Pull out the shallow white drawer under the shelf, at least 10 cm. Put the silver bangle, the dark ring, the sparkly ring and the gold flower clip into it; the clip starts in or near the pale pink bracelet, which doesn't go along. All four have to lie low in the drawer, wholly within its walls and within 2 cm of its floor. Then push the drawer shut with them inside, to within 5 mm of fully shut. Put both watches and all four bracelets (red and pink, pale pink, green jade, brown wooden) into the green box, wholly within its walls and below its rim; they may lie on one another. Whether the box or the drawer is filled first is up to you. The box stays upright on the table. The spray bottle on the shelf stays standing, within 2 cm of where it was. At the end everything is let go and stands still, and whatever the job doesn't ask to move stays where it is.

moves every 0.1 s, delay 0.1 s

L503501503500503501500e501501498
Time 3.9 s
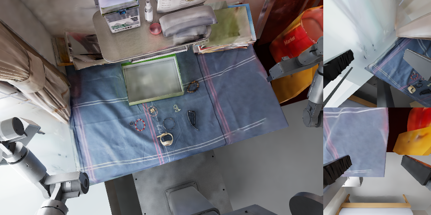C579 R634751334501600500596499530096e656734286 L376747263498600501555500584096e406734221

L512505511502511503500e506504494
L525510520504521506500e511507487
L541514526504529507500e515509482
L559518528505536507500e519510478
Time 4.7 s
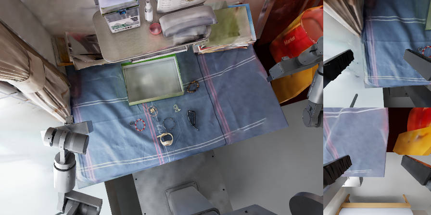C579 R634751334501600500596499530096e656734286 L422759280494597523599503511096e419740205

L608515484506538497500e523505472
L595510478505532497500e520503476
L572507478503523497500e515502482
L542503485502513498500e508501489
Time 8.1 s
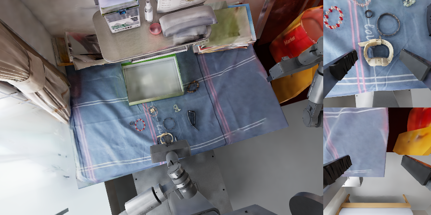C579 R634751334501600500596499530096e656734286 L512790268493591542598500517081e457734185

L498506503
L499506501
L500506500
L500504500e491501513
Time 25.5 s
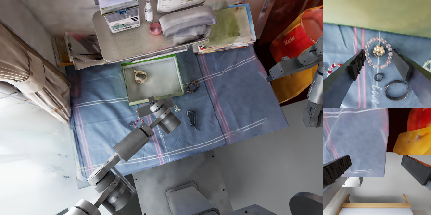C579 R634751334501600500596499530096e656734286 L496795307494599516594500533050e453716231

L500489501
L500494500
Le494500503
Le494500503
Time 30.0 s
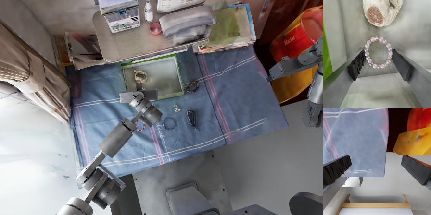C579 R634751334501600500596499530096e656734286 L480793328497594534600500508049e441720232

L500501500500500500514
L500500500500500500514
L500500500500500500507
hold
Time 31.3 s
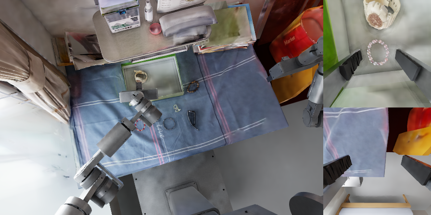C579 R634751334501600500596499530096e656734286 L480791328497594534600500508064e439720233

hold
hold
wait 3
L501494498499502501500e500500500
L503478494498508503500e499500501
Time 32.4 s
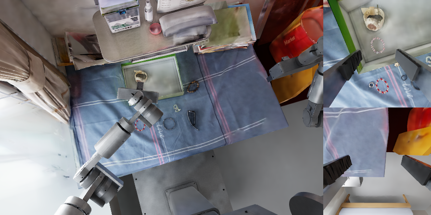C579 R634751334501600500596499530096e656734286 L480773321497595530598508484064e439720233

L497474490499510503500e499500500
L499491496499504501500e500500501
hold
hold
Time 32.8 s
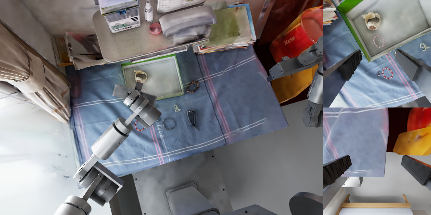C579 R634751334501600500596499530096e656734286 L479763318498596529595511472064e439720233

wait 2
L500507494498503501500e500503497
L500524477493510502500e499509489
L500541459488518503500e497516481
L500549447485523503500e496518477
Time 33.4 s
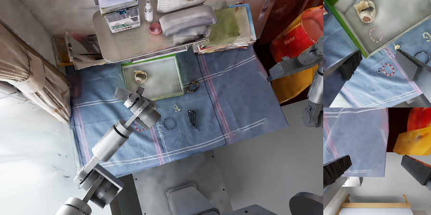C579 R634751334501600500596499530096e656734286 L479771311499598522591510460064e439722230

L500548443485524502500e496518476
L499539450487520500500e497515478
L499524468491512500500e498509486
L500509488497504500500e499503495
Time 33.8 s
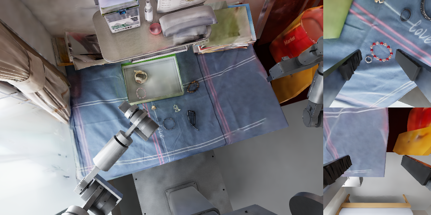C579 R634751334501600500596499530096e656734286 L479789289500600501573501432064e437729222

L500501498
hold
hold
hold
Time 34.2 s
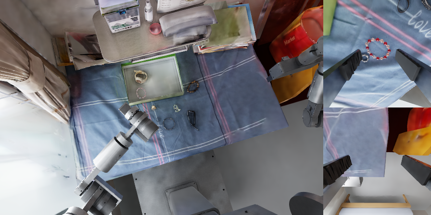C579 R634751334501600500596499530096e656734286 L479790287500600500572500430064e437730220

L500505500500500500512
L500509500500500500512
L499510500
L499509500
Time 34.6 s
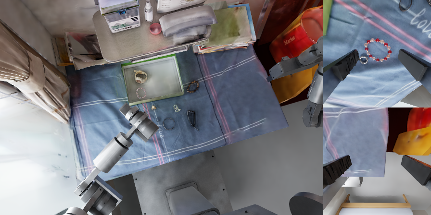C579 R634751334501600500596499530096e656734286 L479792287500600500572500430075e437730220

L500508499
L500507499e493500503
L500506500e492499504
L498506501
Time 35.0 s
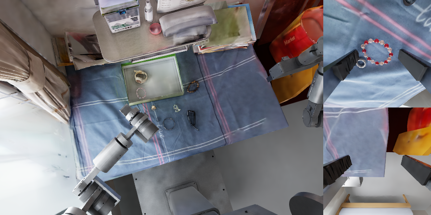C579 R634751334501600500596499530096e656734286 L479796287500600500571500430075e435730220

L499504500
L500502500500500500460
L500501500500500500460
L500500500500500500460
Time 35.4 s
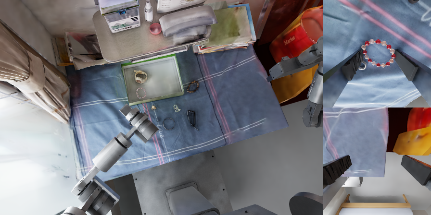C579 R634751334501600500596499530096e656734286 L479797287500600500571500430059e434730221

L500500500500500500460
L500500500500500500460
L500494500
L500488500
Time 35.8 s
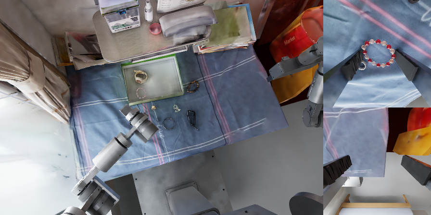C579 R634751334501600500596499530096e656734286 L479797287500600500571500430059e434730221

L500486500
L501490500
L501497501e495498505
Le495498505
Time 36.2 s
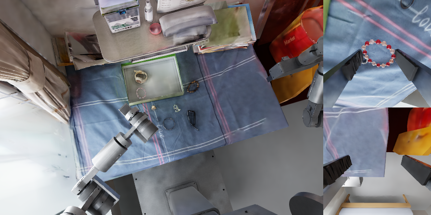C579 R634751334501600500596499530096e656734286 L479793287500600500571500430059e434730221

hold
hold
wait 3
L505473531508499499490e502491513
L514419584523498495490e505475535
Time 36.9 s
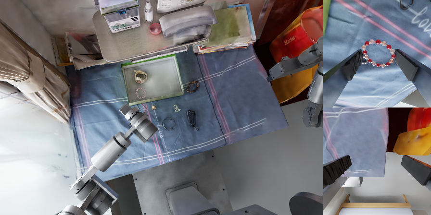C579 R634751334501600500596499530096e656734286 L479790290501600503572501430059e433728223

L515406587526498494490e505472537
L506453539512499498490e503486517
L501492506
hold
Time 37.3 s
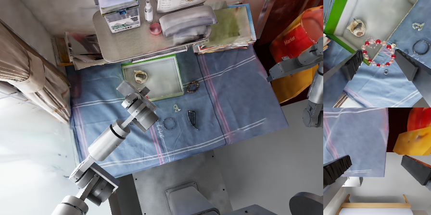C579 R634751334501600500596499530096e656734286 L483764314505596527574515434059e435721234

hold
hold
L499504505500499498490e500500500
L499516518500495495490e502499500
L498529530500491493490e505498502
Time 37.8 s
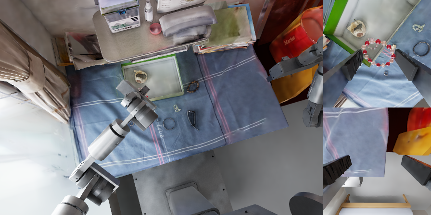C579 R634751334501600500596499530096e656734286 L483766317507596527575513435059e436721234

L496537533500489491490e506497502
L495540529500489491490e506498501
L495536520499491493490e506498501
L497523510499494496490e504499501
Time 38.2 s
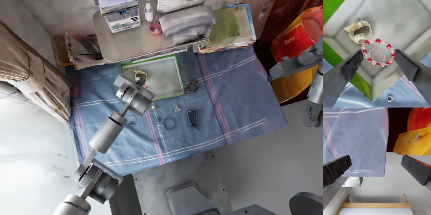C579 R634751334501600500596499530096e656734286 L482782330515594530585503448059e438719234

L499508503e501500499
hold
hold
hold
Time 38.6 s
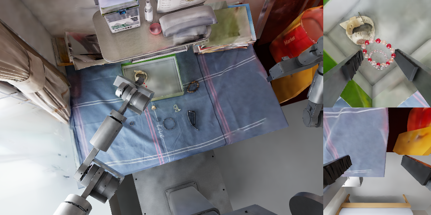C579 R634751334501600500596499530096e656734286 L481786332516594530587500451059e439719235

hold
L500503500
L500506500
L500506499
L500506499
L500505500
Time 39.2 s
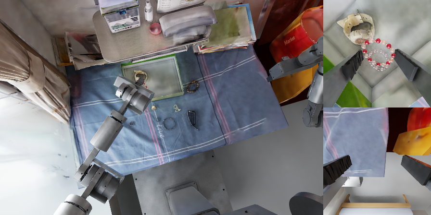C579 R634751334501600500596499530096e656734286 L481788332516594530587500451059e439719235

L500504500e493500502
L500504500e491500502
L498504500
L499503500
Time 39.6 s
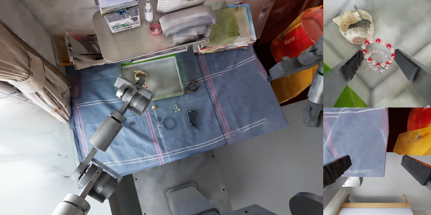C579 R634751334501600500596499530096e656734286 L482790332517594530587500451059e437719235

L500501500500500500514
L500500500500500500514
L500500500500500500507
hold
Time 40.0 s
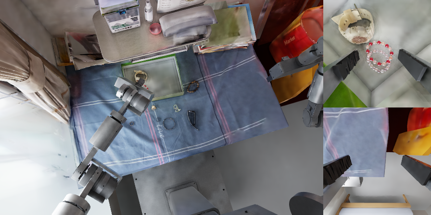C579 R634751334501600500596499530096e656734286 L481791332516594530587500451074e437719235

hold
hold
L500494500
L500488500
L500493500
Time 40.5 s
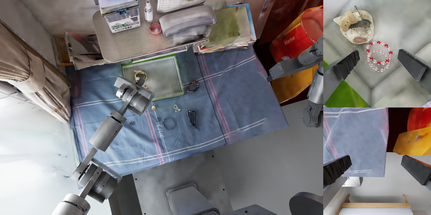C579 R634751334501600500596499530096e656734286 L481789332516594530587500451074e437719235

hold
Le495500502
Le495500502
hold
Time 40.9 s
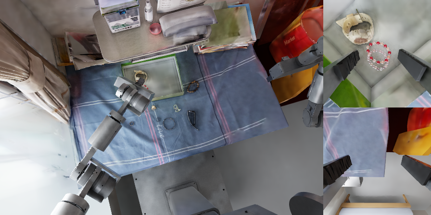C579 R634751334501600500596499530096e656734286 L482788332517594530587500451074e436719236

hold
hold
hold
hold
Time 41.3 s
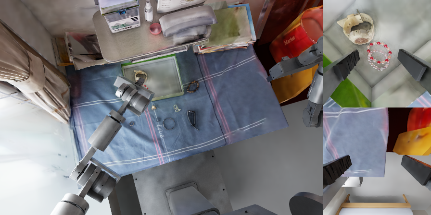C579 R634751334501600500596499530096e656734286 L481788332516594530587500451074e436719236

hold
hold
L498500501501501502500e500501499
L493499504504502507500e501502497
L488498506508504514500e503503495
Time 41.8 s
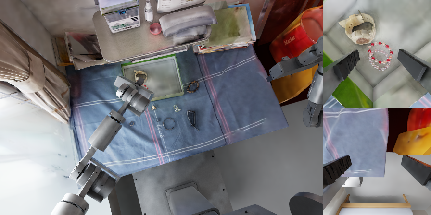C579 R634751334501600500596499530096e656734286 L480788333514594531587504450074e436719235

L487493508512507520500e505505492
L490485511516509523500e506506490
L497477512518510524500e507506489
L507469511520512525500e508505489
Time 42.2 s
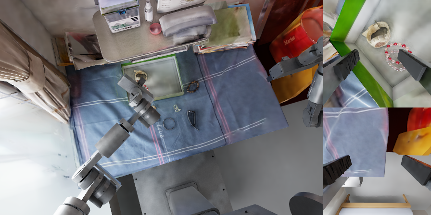C579 R634751334501600500596499530096e656734286 L475782337489585551573541446073e438721232

L519462508521513524500e508506488
L528459502521513521500e508506488
L534460497520513517500e506506489
L534465494517511514500e506504490
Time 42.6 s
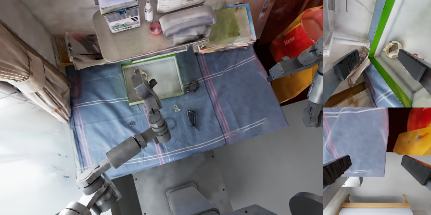C579 R634751334501600500596499530096e656734286 L484764340477557579542579456073e441723227

L529473493513509510500e506503493
L519485494507505505500e502502496
L506496497e501500499
hold
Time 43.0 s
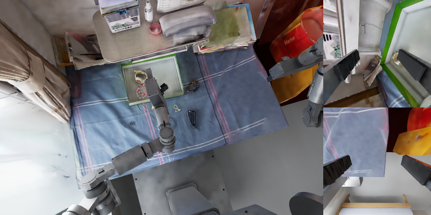C579 R634751334501600500596499530096e656734286 L494754338480540589527590466073e443724224

hold
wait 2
L499497503502501501500e496501500
L498489510508504502500e489504500
L498482516514508504500e481506500
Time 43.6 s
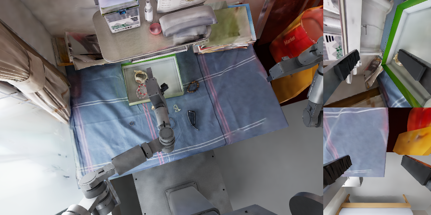C579 R634751334501600500596499530096e656734286 L494753339481536591526591469073e441725225

L499480516517512507500e474508500
L502481512517515509500e470508499
L506487506515516510500e471507499
L509495500512515510500e474505499
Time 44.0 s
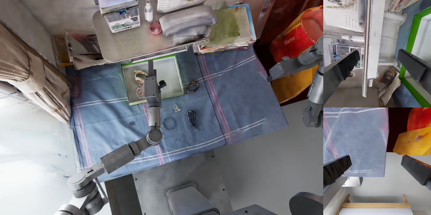C579 R634751334501600500596499530096e656734286 L496744345499510599511599490073e431728225

L508501496508512509500e479504499
L504503496504507506500e487502499
L501502498502502502500e496501499
hold
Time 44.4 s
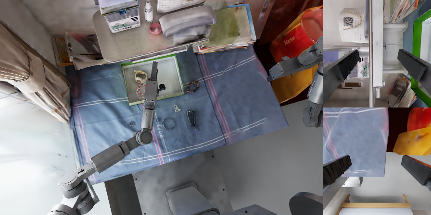C579 R634751334501600500596499530096e656734286 L499743344513500599500600500073e423729224

hold
hold
hold
L499500506500500500478
L498500512500500500478
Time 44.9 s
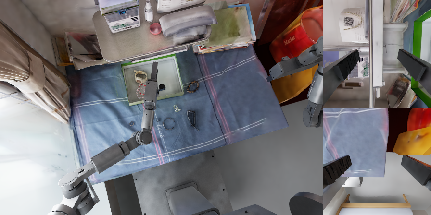C579 R634751334501600500596499530096e656734286 L499743345513500599499600500066e423729224

L497499514500500500493
L497499513
L497499513
L497499513
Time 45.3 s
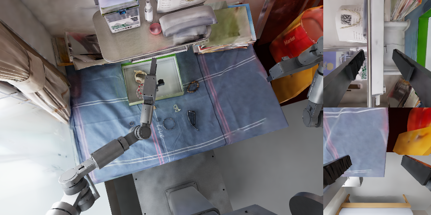C579 R634751334501600500596499530096e656734286 L498744350514500599499600500053e424727227

L497499510
L499499504500500500469
L500500501500500500469
L500500500500500500491
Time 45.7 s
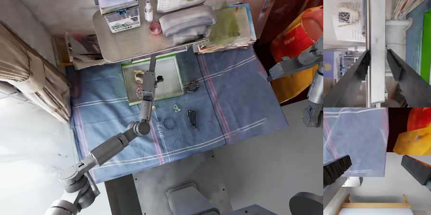C579 R634751334501600500596499530096e656734286 L497743353513500599500600500029e425726229

L500500500500500500495
L500500500500500500495
L500500500500500500495
L501500494500500500505
L503500488
L503501487
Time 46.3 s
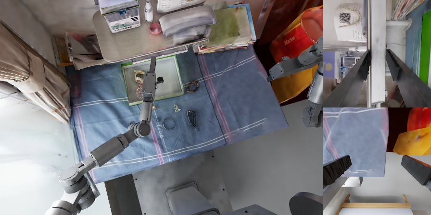C579 R634751334501600500596499530096e656734286 L498743352514500599500600500027e424726228

L503501487
L503500487
L503500487
L502500491
